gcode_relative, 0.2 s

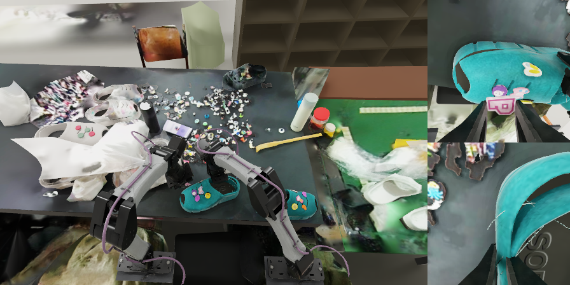R 339 10 66, 3 -11 -99, -95 -31 0, 6. L 277 139 143, 2 -30 -95, 42 -86 28, 26. Camera -93 17 1007, 55 2 -83, 4 -100 0

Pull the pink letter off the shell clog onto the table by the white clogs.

T1 G91 G1 X0.1 Y0.0 Z0.6 A0.3 B-0.2 C0.0 S0.0
T2 G91 G1 X0.0 Y-0.5 Z-0.7 A0.1 B0.2 C0.0 S0.0
